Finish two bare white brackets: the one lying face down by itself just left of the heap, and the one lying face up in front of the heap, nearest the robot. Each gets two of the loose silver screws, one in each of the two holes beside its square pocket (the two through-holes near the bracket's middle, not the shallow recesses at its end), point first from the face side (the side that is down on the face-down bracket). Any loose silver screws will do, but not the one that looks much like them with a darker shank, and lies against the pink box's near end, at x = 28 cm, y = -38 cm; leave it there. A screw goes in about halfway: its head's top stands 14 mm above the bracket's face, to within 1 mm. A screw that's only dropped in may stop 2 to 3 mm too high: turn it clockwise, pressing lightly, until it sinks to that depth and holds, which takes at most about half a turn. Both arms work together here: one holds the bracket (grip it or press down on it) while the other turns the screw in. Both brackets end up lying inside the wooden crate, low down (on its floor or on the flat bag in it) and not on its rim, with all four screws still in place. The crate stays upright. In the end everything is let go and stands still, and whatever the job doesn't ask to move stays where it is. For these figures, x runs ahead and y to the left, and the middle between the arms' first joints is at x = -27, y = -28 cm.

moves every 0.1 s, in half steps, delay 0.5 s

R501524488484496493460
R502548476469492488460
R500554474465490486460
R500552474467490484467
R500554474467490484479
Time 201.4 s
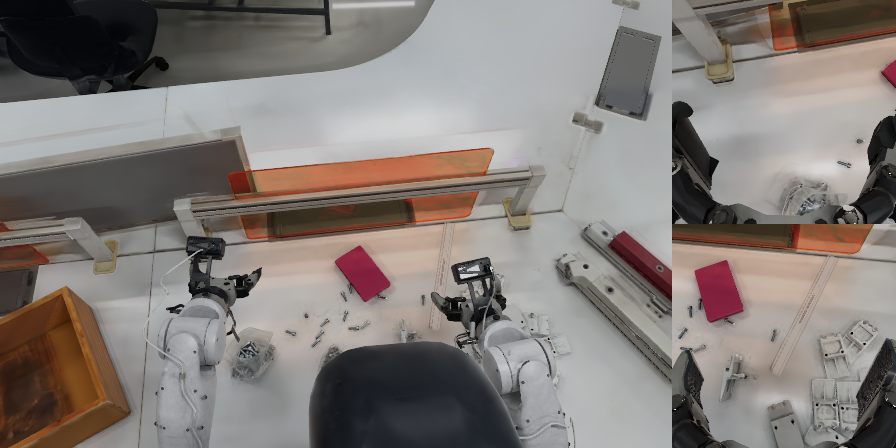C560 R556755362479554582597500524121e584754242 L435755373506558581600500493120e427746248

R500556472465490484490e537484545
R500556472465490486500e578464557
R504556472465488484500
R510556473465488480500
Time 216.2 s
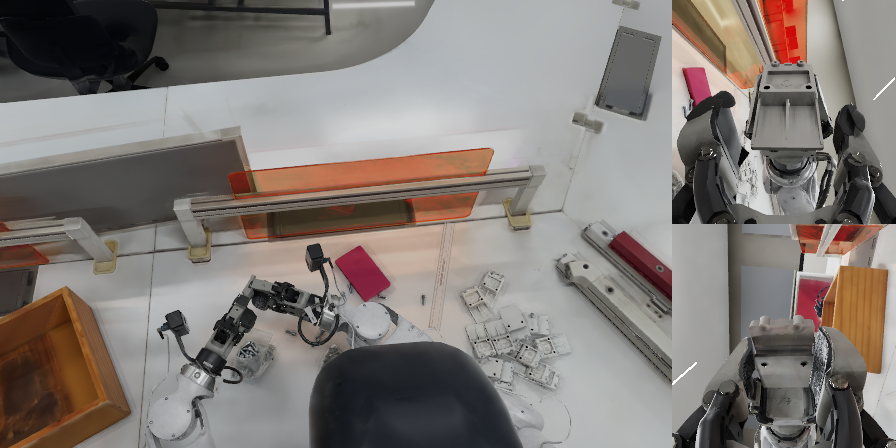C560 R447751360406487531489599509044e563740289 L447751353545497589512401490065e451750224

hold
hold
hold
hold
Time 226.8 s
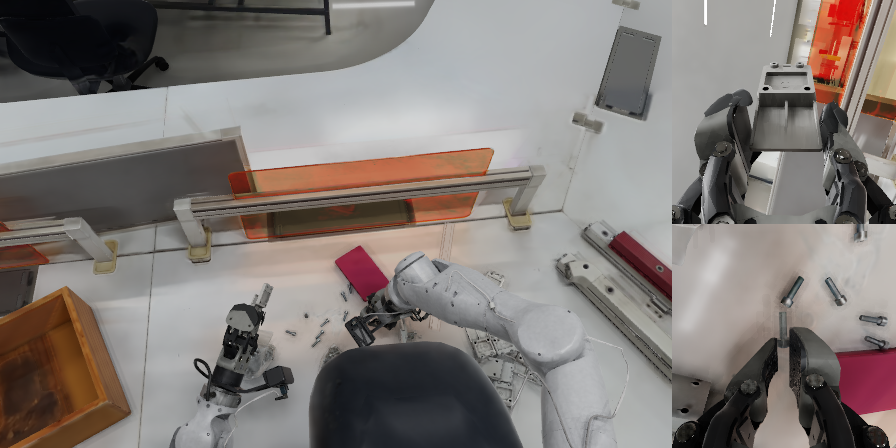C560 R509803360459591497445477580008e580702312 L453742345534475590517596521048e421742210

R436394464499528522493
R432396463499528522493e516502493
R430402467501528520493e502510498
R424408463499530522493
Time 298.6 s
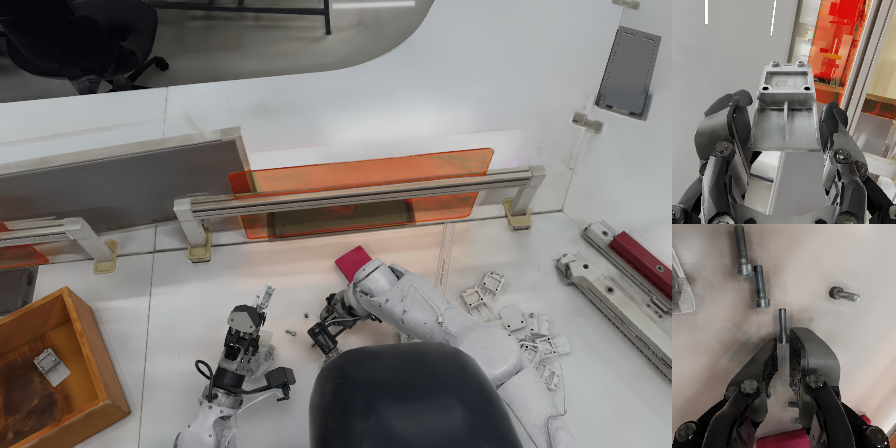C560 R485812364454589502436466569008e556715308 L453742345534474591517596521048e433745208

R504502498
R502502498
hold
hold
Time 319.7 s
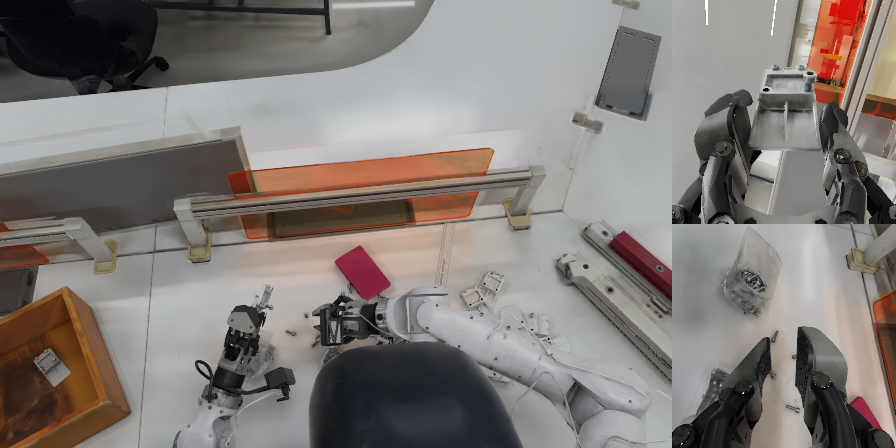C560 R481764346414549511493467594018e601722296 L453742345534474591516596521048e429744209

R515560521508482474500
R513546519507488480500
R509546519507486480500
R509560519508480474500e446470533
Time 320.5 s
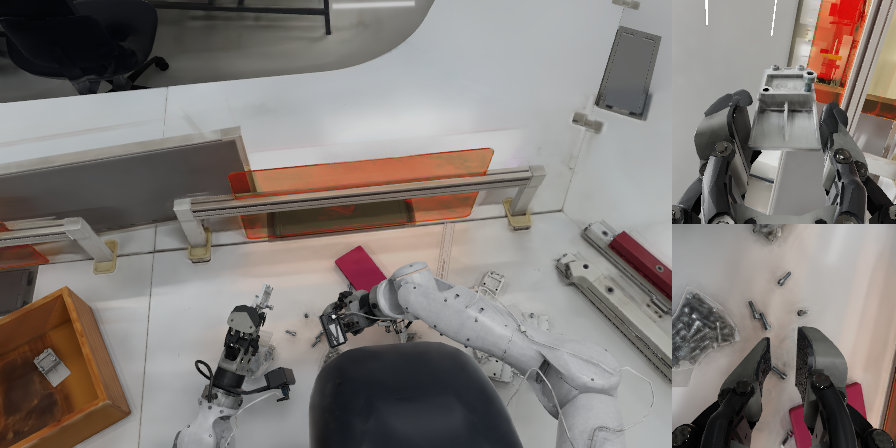C560 R487784353431572500463464585018e590718303 L453742345534474591516596521048e429744209

R501526508505492486500e463480514
R500520506503494488500e465476514
R501520508505492488500
R498516506505492490500
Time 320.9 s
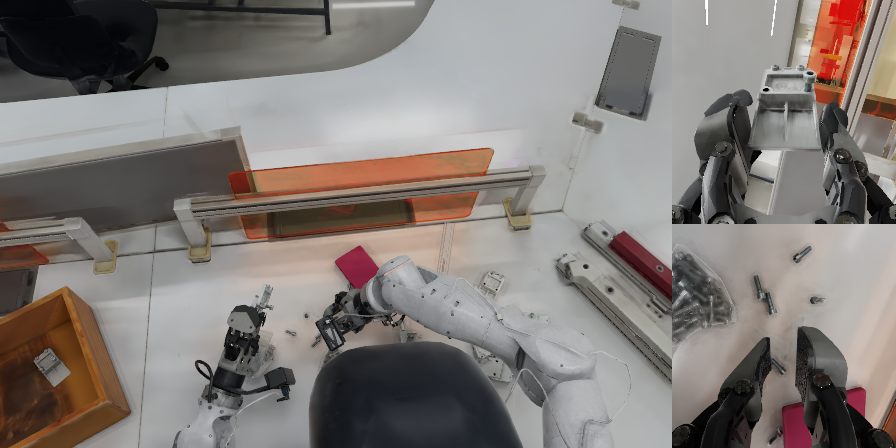C560 R487793356442581497449466579018e581714308 L453742345534474591516596521048e429744209

R500514504503494490500
R500514504503494492500
R498514504503494492500e470484506
R500514504503496492500e470482506
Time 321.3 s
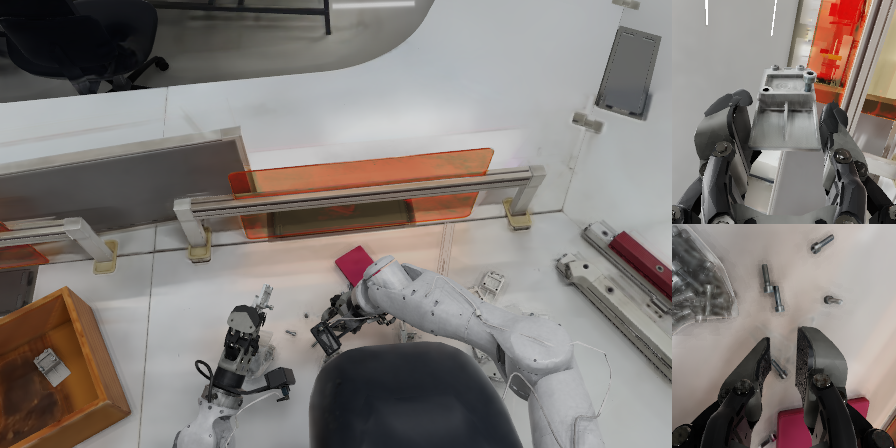C560 R487799356450587496440469574018e573712310 L453742345534474591516596521048e429744209

R501508508505496492500
R504504506
R502500504
R502498502
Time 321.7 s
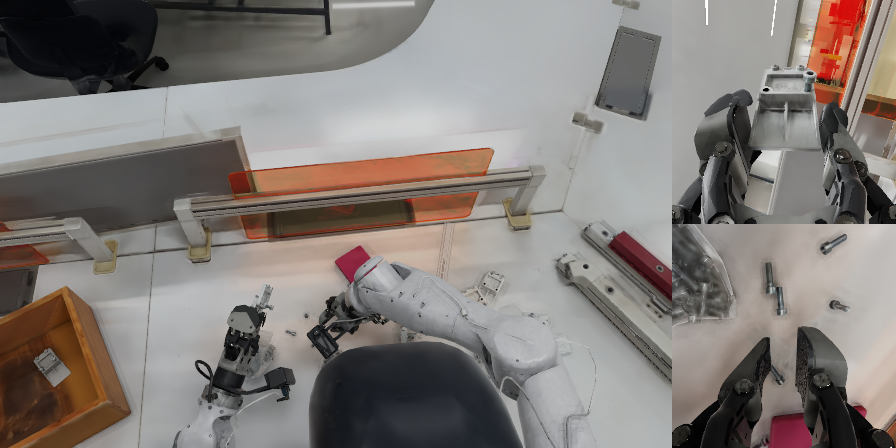C560 R486802356455589495435471571018e567711311 L453742345534474591516596521048e429744209

R502498502
hold
hold
hold
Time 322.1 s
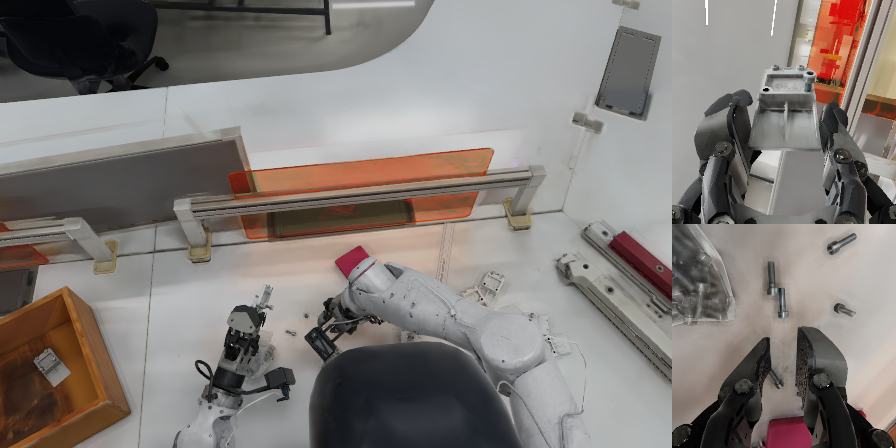C560 R486804357459591496433473569018e563709311 L453742345534474591516596521048e429744209

hold
R494514500500496500500
R488524497500494500500
R486528493500494500500
R490520495
R492518497
R492516497
R492516495e476500494
R492514497e476500494
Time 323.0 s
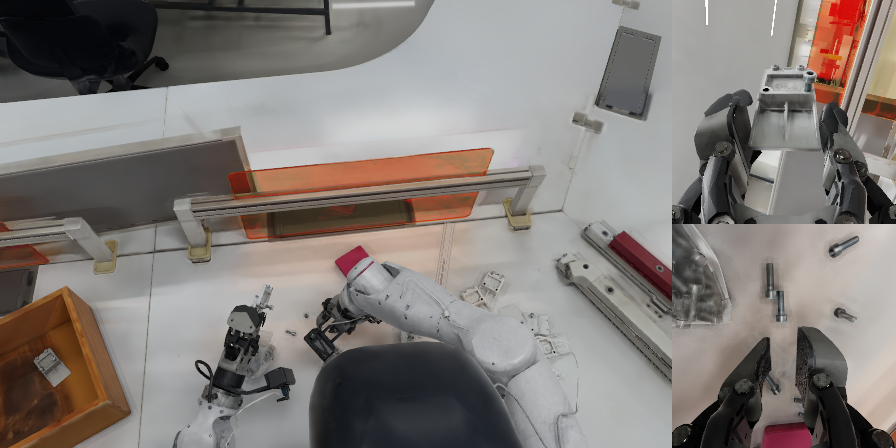C560 R484806357459591495431473567018e560710311 L453742345534474591516596521048e429744209

R498510502
R498508502
R498512498
R498510496
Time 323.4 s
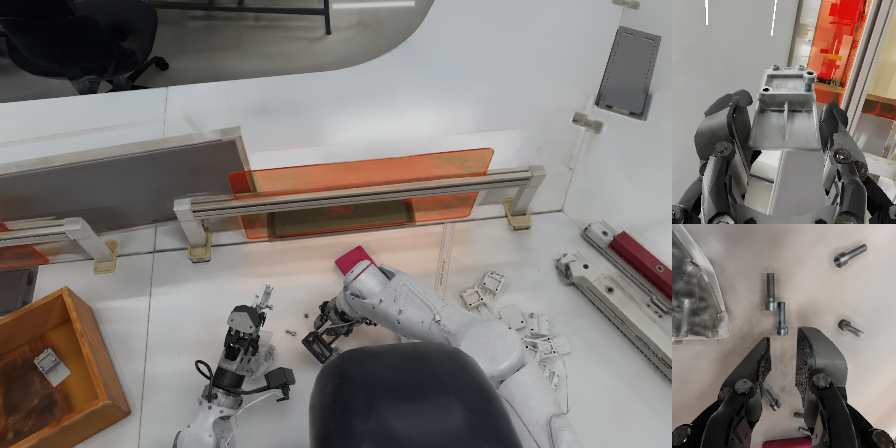C560 R483809356459591494430473566018e556712309 L453742345534474591516596521048e429744209

R498506496
R500506496500498498481
R500506496500498498481
R498504496500500500491
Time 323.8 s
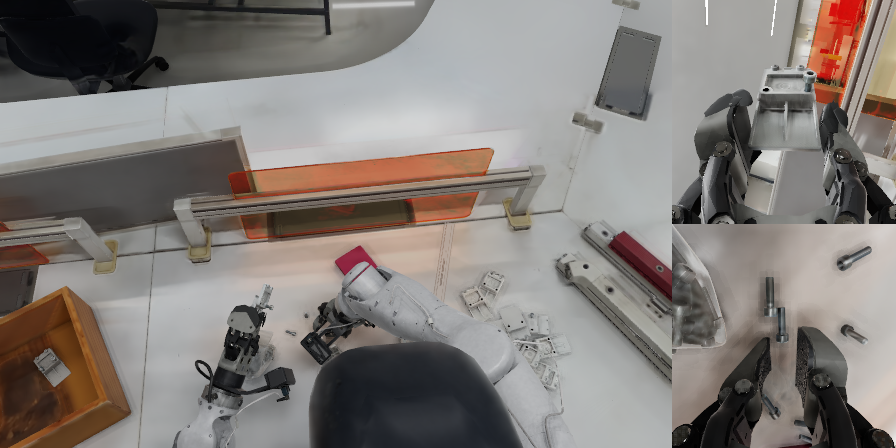C560 R482811357459591494430473566018e553712309 L453742345534474591516596521048e429744209

R500504496498500500493
R500502496498500500493
R502502498500500500493
hold
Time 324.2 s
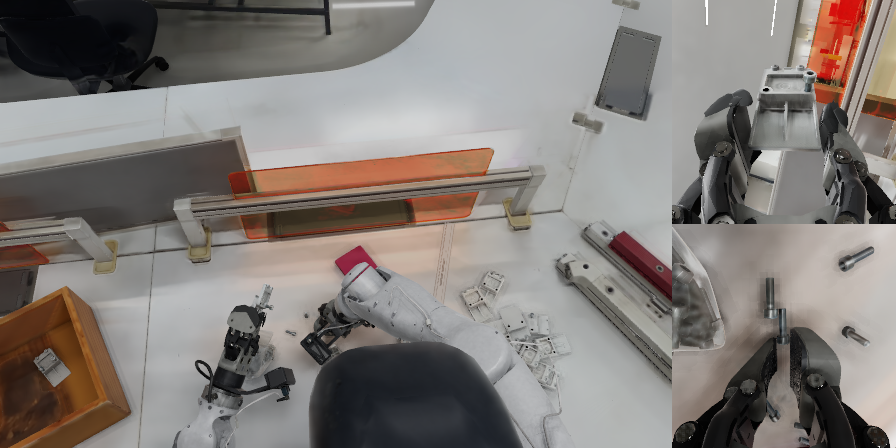C560 R482812357459591494430473566008e552712308 L453742345534474591516596521048e429744209

hold
hold
hold
R502458496498510504493
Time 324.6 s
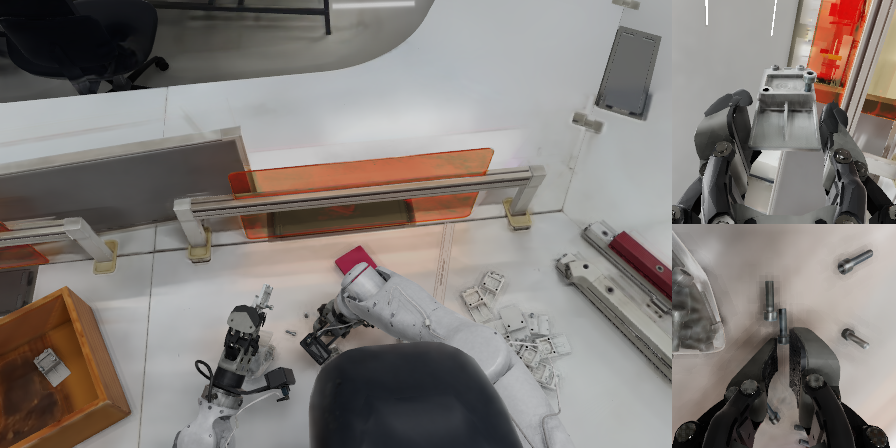C560 R482812356459591494430473566008e552713308 L453742345534474591516596521048e429744209

R501412492497520510493
R495376492497526518493
R491370485495530522493
R491372479495530522493
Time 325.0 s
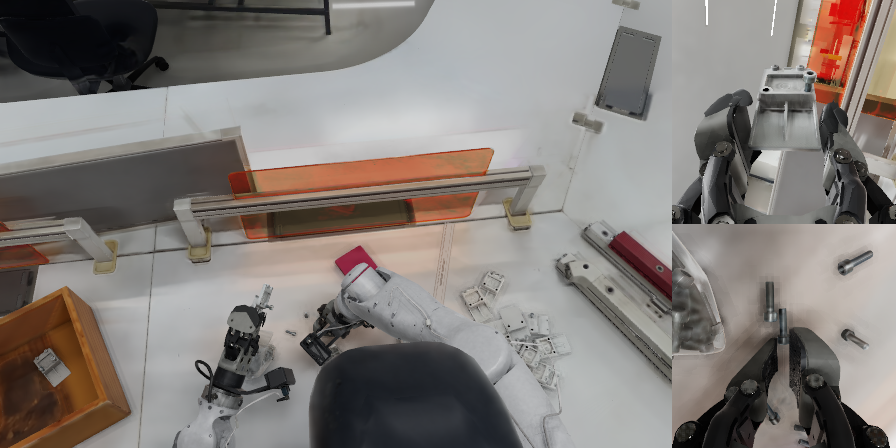C560 R482812356459591494430472566008e554712309 L453742345534474591516596521048e429744209

R491374477497530520493
R488376473497530520493
R488376471497530520493
R486380473497532520493
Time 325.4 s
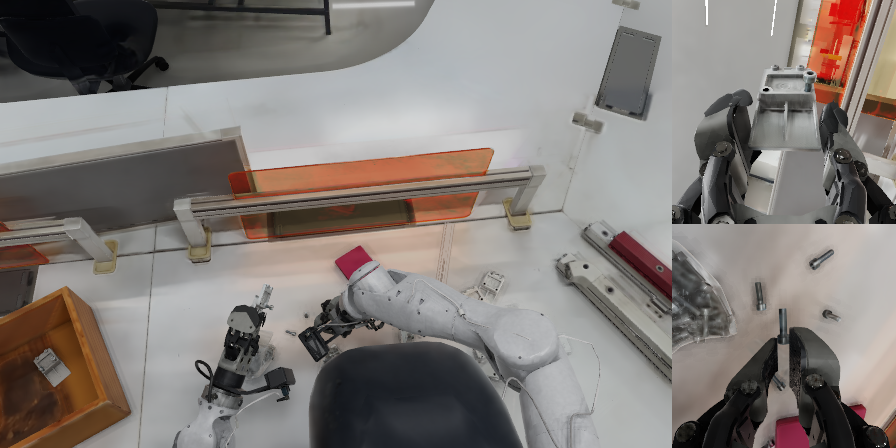C560 R483796354453588499443470577008e570706312 L453742345534474591516596521048e429744209

R484382473497532520493
R478392474497532520493e527504490
R475400478497532522493e515512491
R467420480495532522493
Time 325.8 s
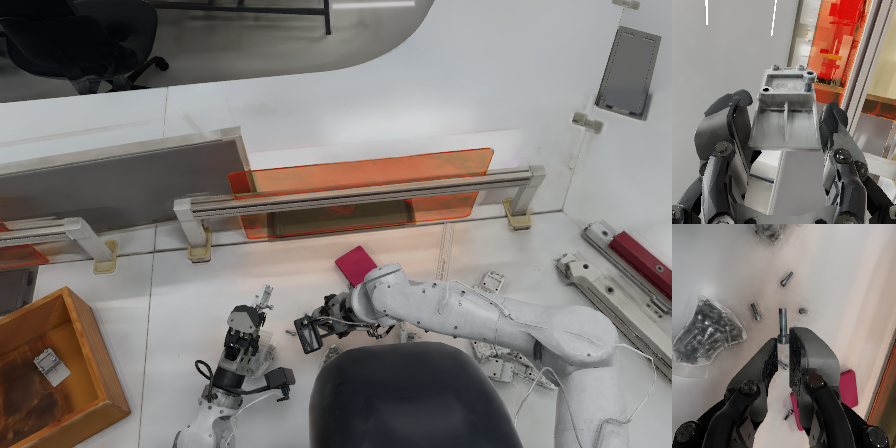C560 R481773348442581508467468589008e587701311 L453742345534474591516596521048e429744209

R467434486495532520493
R468458492495522516493
R474478496497512512493
R482490503497512508493
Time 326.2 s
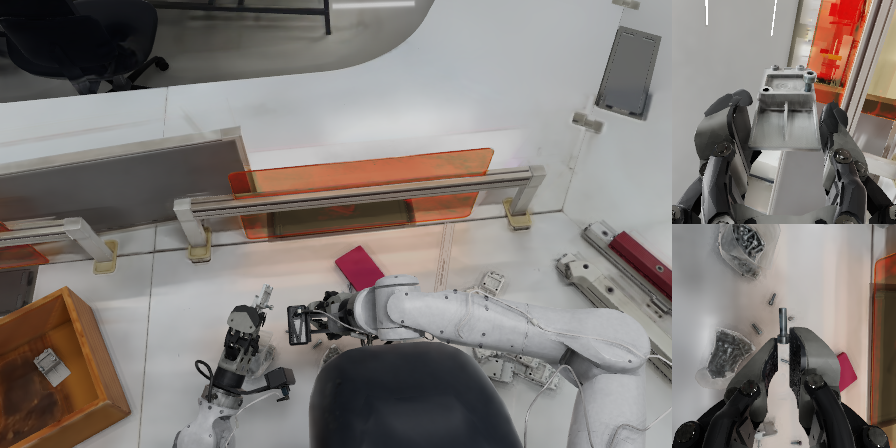C560 R478751343436574521494468594008e594699310 L453742345534474591516596521048e429744209

R482490503500510506493
R482490501500508506493
R482490503500510506493
R486490503500508506493
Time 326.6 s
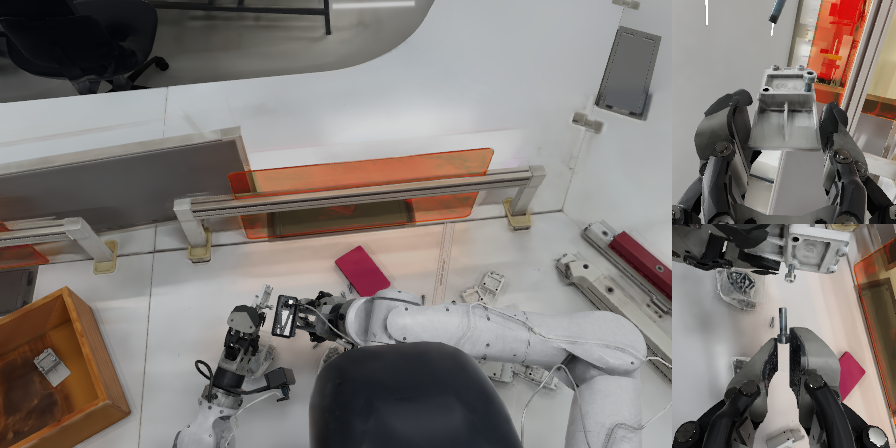C560 R473741341433567532517472594008e593701310 L453742345534474591516596521048e429744209

R490492499
R496494502
R496494502
R496494502
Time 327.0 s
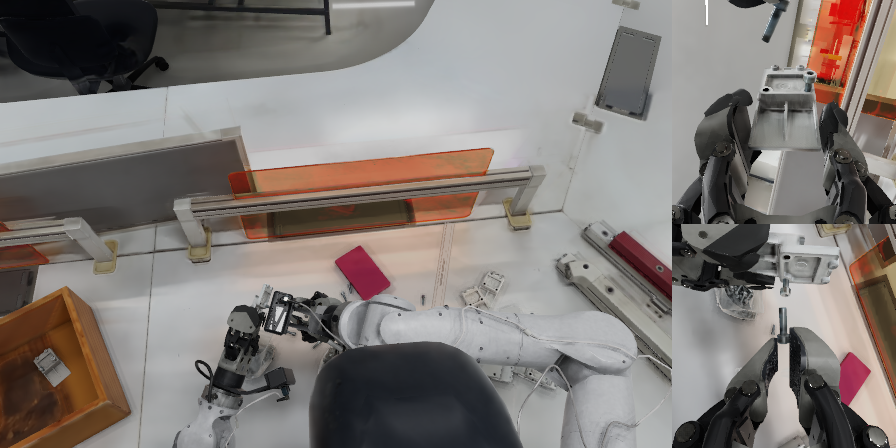C560 R470740342433565536525474593008e590703310 L453742345534474591516596521048e429744209

R496494502
R496496502
R498496502
hold
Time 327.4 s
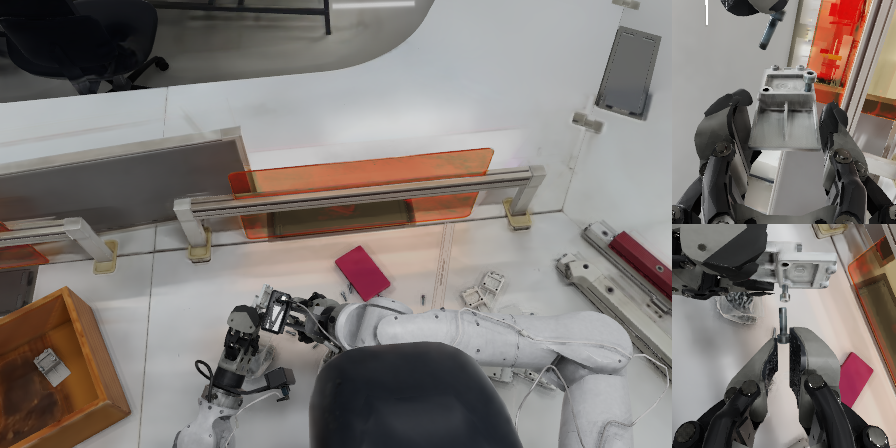C560 R469740342433564538528474593008e589703310 L453742345534474591516596521048e429744209

hold
hold
hold
hold
hold
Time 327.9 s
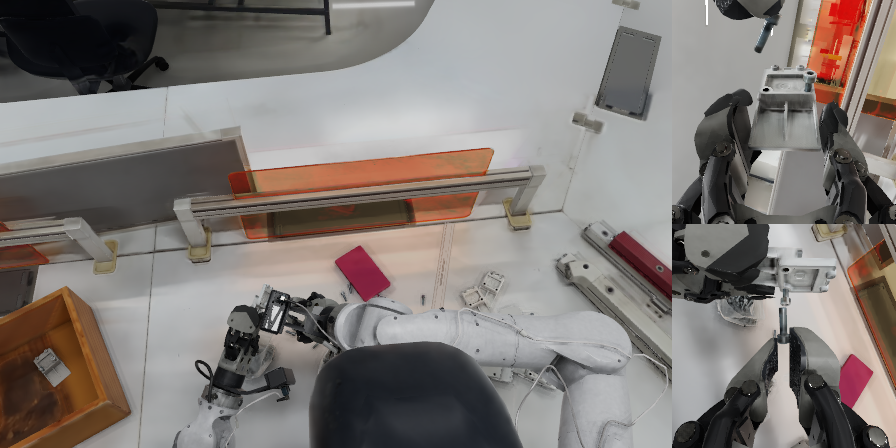C560 R469739342432563538528474593008e589703310 L453742345534474591516596521048e429744209

R487502507
R477502511
R480502507
R484502505
R484504505
R484504505500498500493
R486504505
R492504503
R494502500
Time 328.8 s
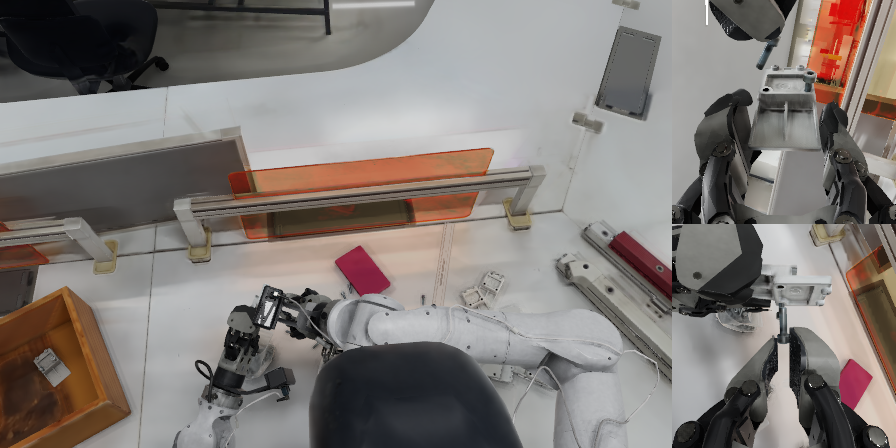C560 R465739344432563538528474592008e586703311 L453742345534474591516596521048e429744209

R494502500
R494504500
R494504498
R496504496
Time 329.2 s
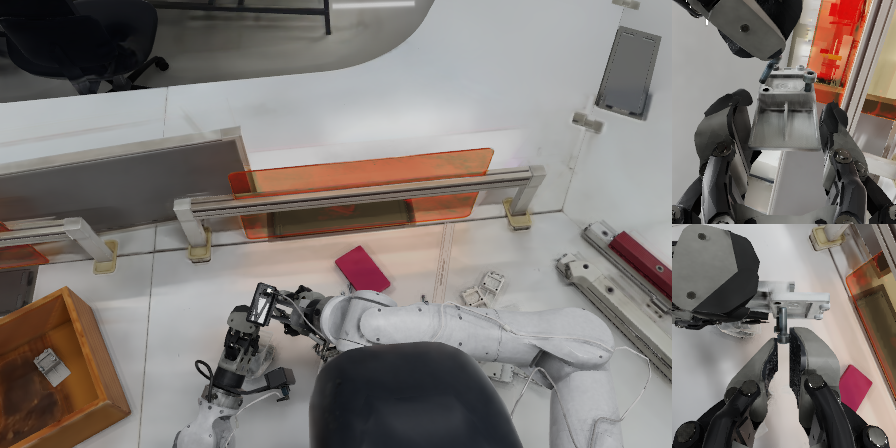C560 R463739345432563538528475593008e583703312 L453742345534474591516596521048e429744209

R496504496
R496504496
R494504494
R494504494
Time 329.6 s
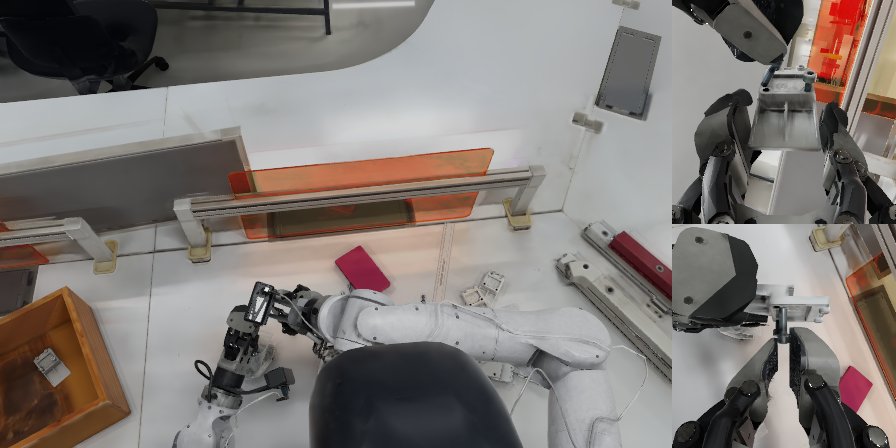C560 R462740346432563538528475593008e582703312 L453742345534474591516596521048e429744209

R496504494
R496504494
R496504494
R496502494
R496502496
R496502496
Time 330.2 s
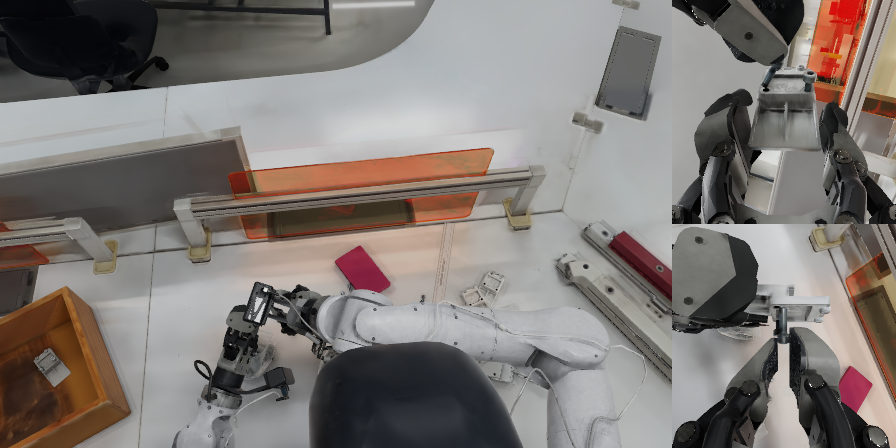C560 R461740345432563538528474592008e582703312 L452742345533474591516596521048e429744209

R496502496
R496502496
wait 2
R500496500497502488493
R500492500492506473493
R498486500490508467493
R496484502490510465493
R494486504492510465493
R490488503492510467493
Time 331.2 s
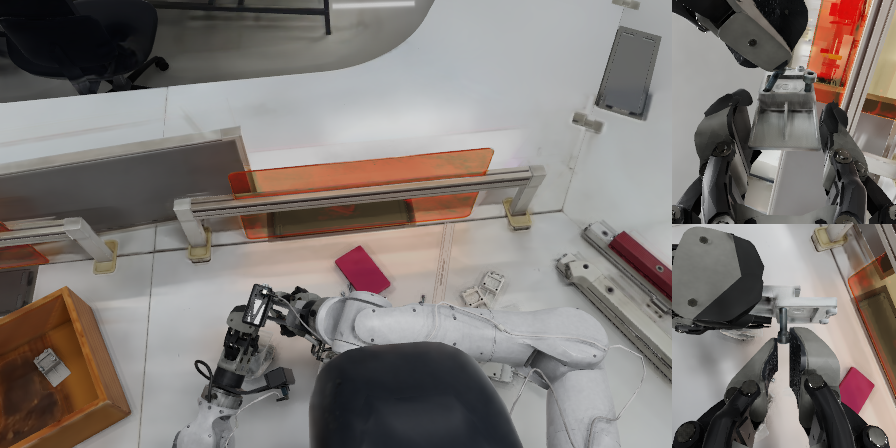C560 R461741345433565537527475593008e580703312 L453742345534474591516596521048e429744209

R492492503495506482493
R496494504
hold
hold
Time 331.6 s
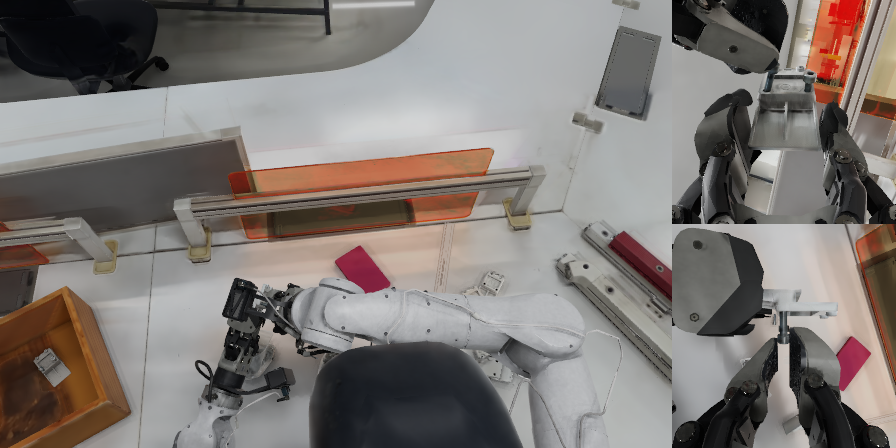C560 R461739344453581535527475593008e569695315 L453742345534474591516596521048e429744209

hold
hold
hold
R500500502500500500514
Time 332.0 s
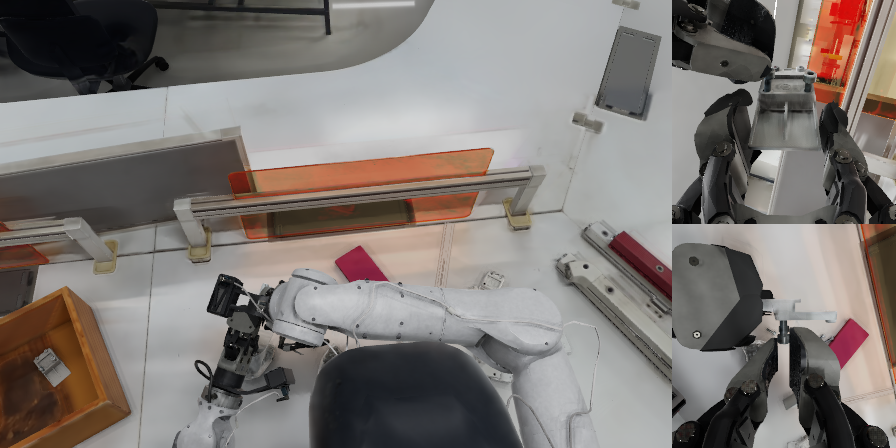C560 R460738345463587534527475593008e560690315 L453742345534474591516596521048e429744209

R500500502500500500512e500486500
R500500500500500500509e500486500
R504502502 L496500502
R502504500 L496500502
L496500502
R500502500507494511500
R498502500517488521500
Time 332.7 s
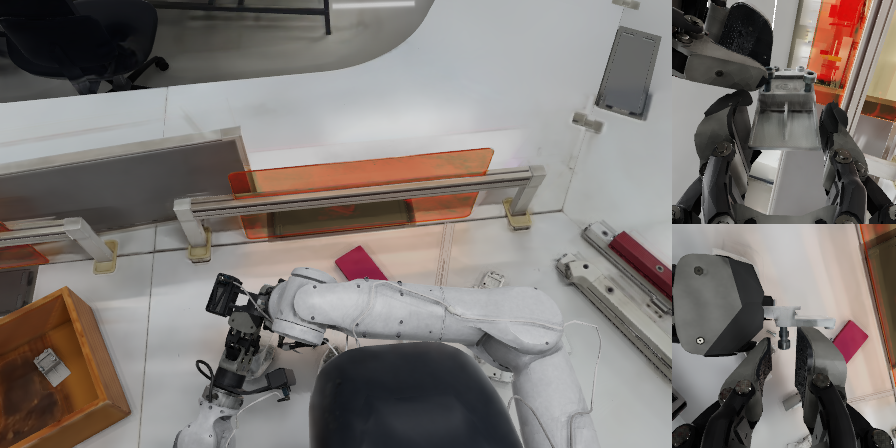C560 R459737345463586534527475593018e560689315 L454742345534474590517596521048e429744209

R504506498518484525500
R502506496518484525500
R504506496518484525500
R502508494518484525500
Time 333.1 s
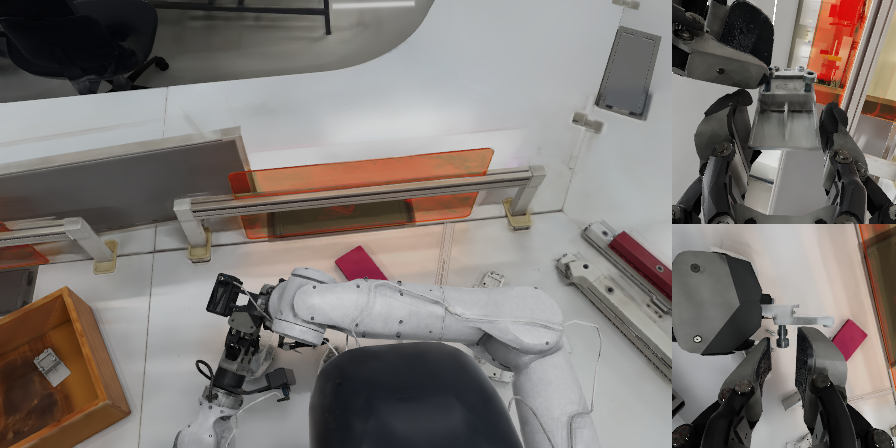C560 R459737345462585535527474593018e561689315 L453742345534474590517596521048e429744209

R504510494516484525500
R502508494516484525500
R502508496518486525500
R502510496518486525500
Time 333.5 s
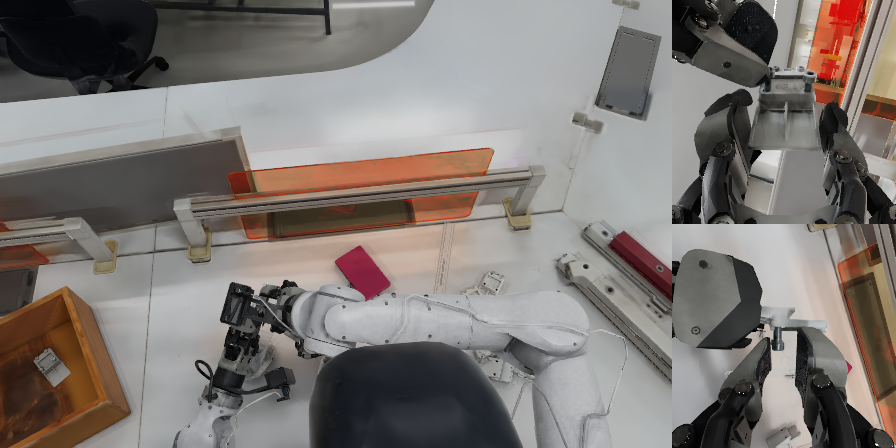C560 R459737346443571541523465591018e572694315 L453742345534474590516596521048e429744209

R504512494516484525500
R504510496516484525500
R504510498516486525500
R504510500517486523500
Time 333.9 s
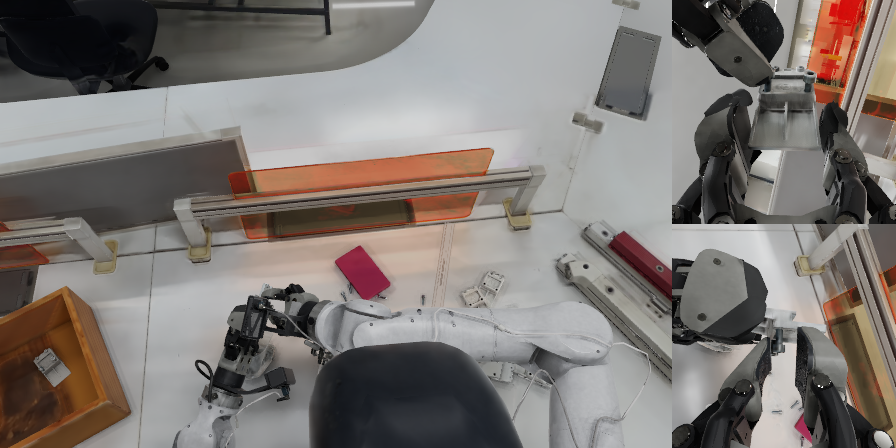C560 R458736346426552543520456588018e583700313 L453742345534474590516596521048e429745209

R504512500519486523500e513540479
R504510500518486525500e507542478
R504512502516486525500
R504508504516486525500
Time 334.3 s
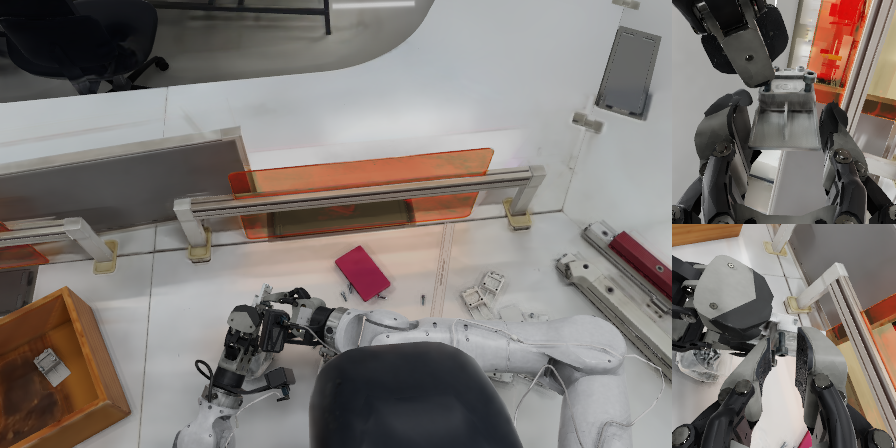C560 R458736345413529539520448583018e590707309 L453742345534474590516596521048e429745209

R502510502509494515482
R500510500502500504482
R498500498500500500491
R498500498500498500493
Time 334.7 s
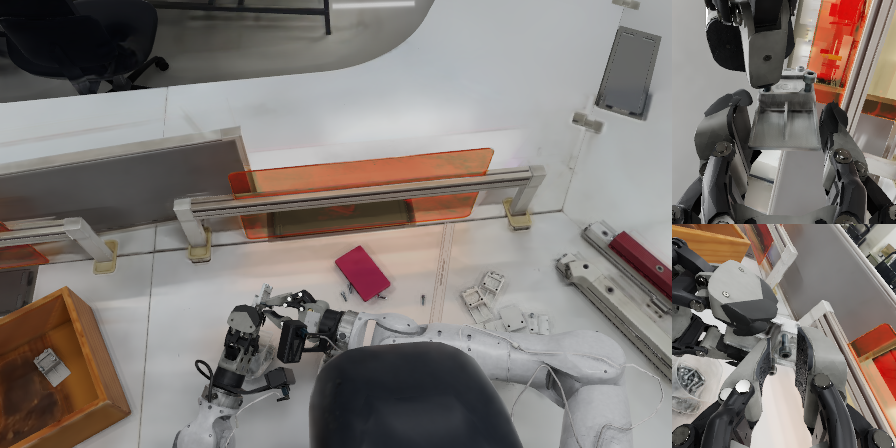C560 R458736345405507532521440577018e592714305 L453742345534474590516596521048e429745209

R498500498500498500493
R498498498500498500493
R498498496495504486493
R498496496490508471493
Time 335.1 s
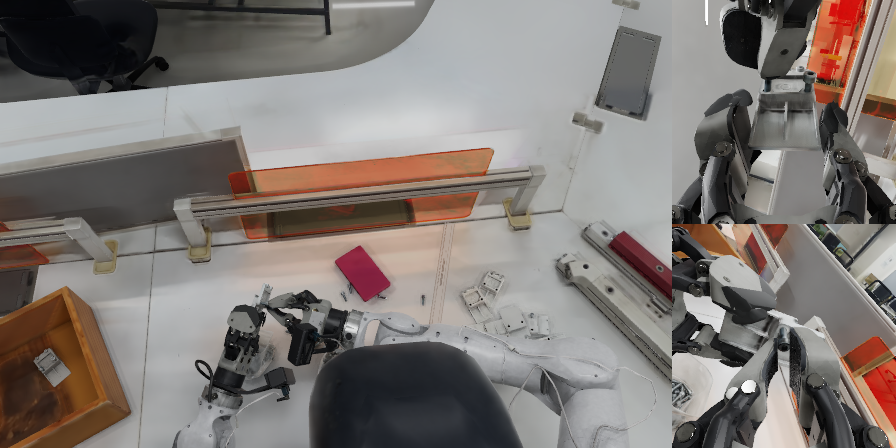C560 R458738346404497528524437574008e591717304 L453742345534474590516596521048e429745209

R500492496493504480493
R500494496 L502498498
hold
hold
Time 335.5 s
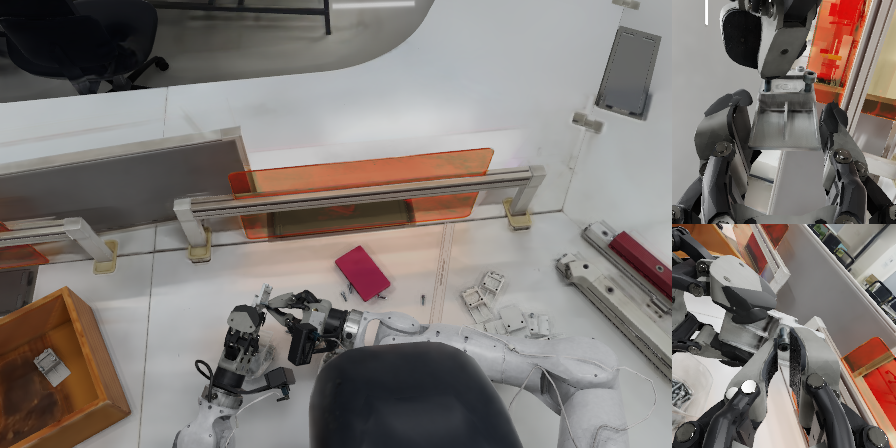C560 R458738346404499529523437575008e591716304 L453742345534475591516596521048e429745209

hold
R496502498500498500493
R492502499500496500493
R494502500461500511493
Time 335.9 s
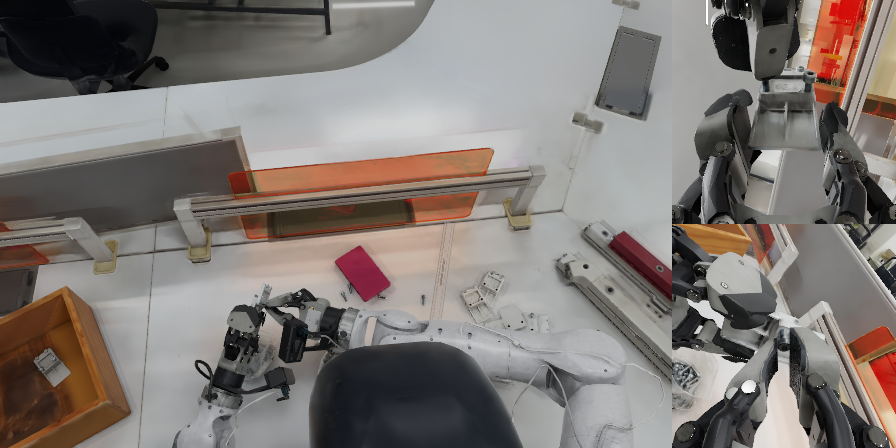C560 R458737345406511531518438576008e592713306 L453742345534474591516596521048e429744209

R496502498424506525493 L502500500500504500490
R498498498412510530493 Le480496505
R498500498410510530493 L502500500500506502490e478494507
R498498498410510530493e494558464 L504500500502506502490
R498500498410510530493e489562461 L502500500502506502490
R498498498408510530493 L502498500500506502490
R496498498408510530493 L502500500500506502490
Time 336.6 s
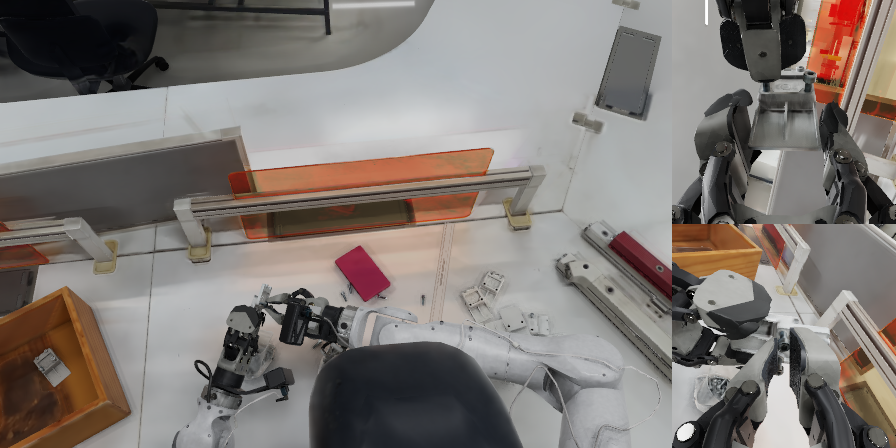C560 R457737345405511530525471592008e592717304 L453742345534474590517596521048e428744209

R496498498410510530493 L502498500502506500490
R496498498410510530493 L502500498502506500490
R498500498410510530492e469556450 L502500498500506502490
R498498500410510530492e464558445 L502500498500508502490
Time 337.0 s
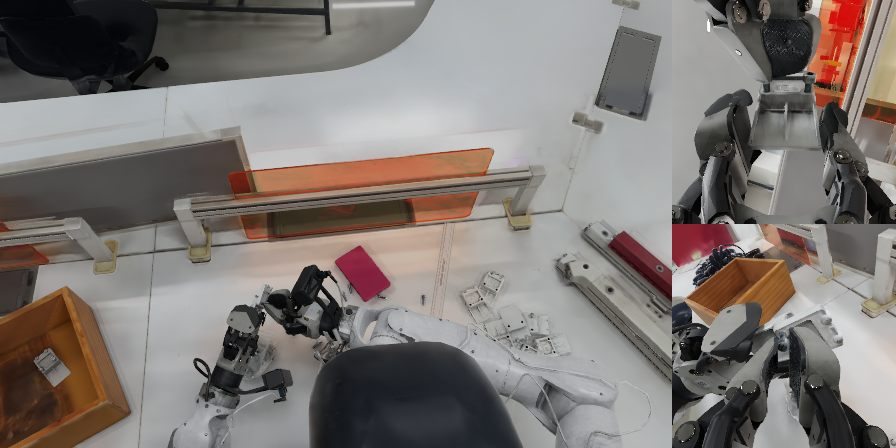C560 R457738345405511530531540586008e591727297 L453742345538474589516596521048e425744210

R498498500492502505492
R498500500574492479493
R500500500541494487493 L504500498
R498500500482502505493 L504500498502506502490
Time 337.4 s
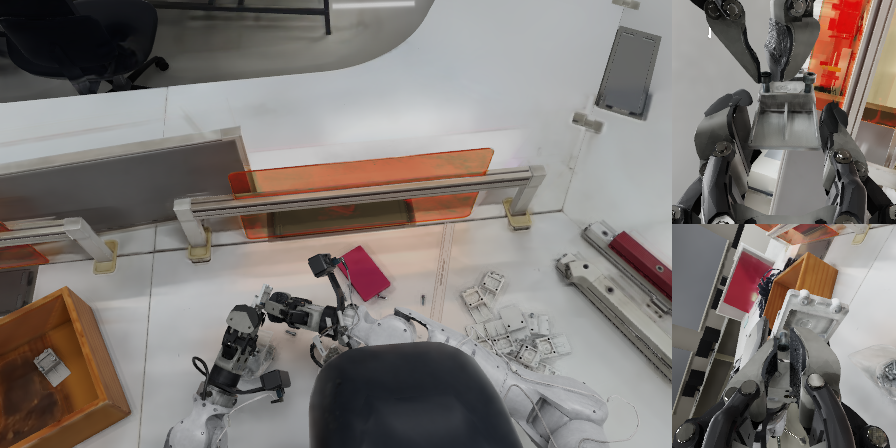C560 R457737344405511530522589539008e588734291 L453742345540474588516596521048e424744211

R498500500461504513493e482526475 L504500498502506502490
R498498500459504513493e478528472 L504500500502506502490
R498498502457506513493 L504500498500506500490
R496498502459506513493 L504500498500506500490
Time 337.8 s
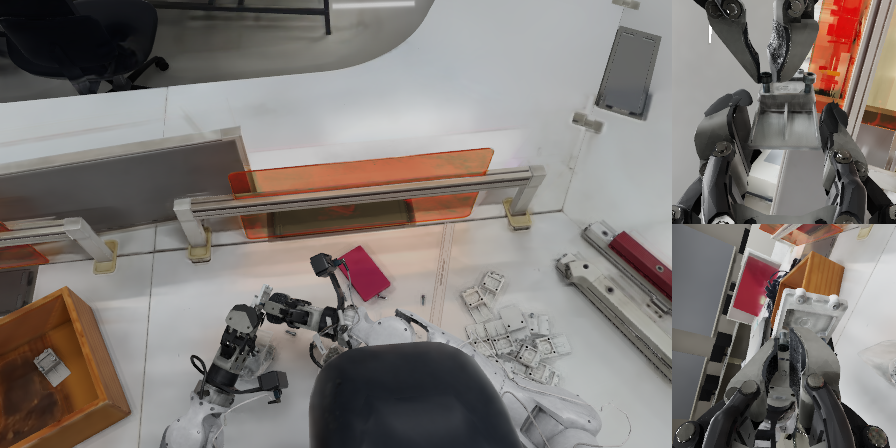C560 R457737344405509530522589540008e586738288 L453742345542474587516596521048e423743211

R498498500434508522493 L504500498
R498498500410510530493 L504498498
R498498500400512533492 L504500498
R498498500400512533492e417542422 L504500498
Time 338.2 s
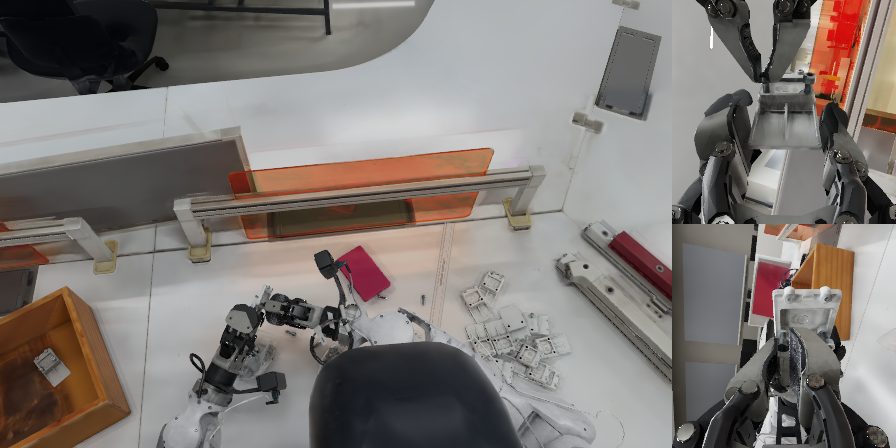C560 R457737344405510530516597517008e583741285 L453742345545474585516596521048e421743212

R498498502400512533492e401536417 L504500498
R500496502399514535493 L504498498
R500498500399512535492 L504498498
R500498502399512535492
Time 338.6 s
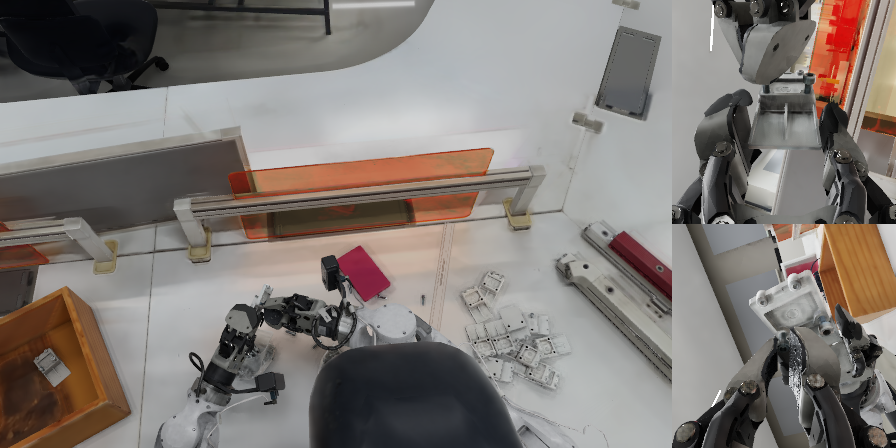C560 R457737344405511530499593465008e576747277 L453742345546474585516596521048e421743213

R498498502465506514492e475498484 L502498500500496500490
R498498500528498494493e564510532 L500500500498490498490
R500504494533502490493 L500504498496482496490
R502504494512512499493 L498504500494474494490
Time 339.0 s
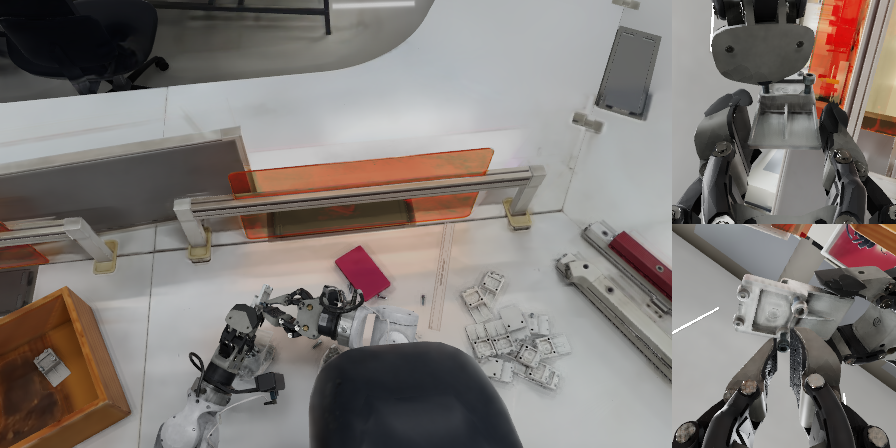C560 R456737344405511530477544413008e559752263 L453742345546474585516596521048e421743213

R501504492502510502493e517506485 L496504500496482494490
R499504492e514502499 L494504500498494496490e498498494
R496504494 L494502500e488496499
R496502496 L494502502
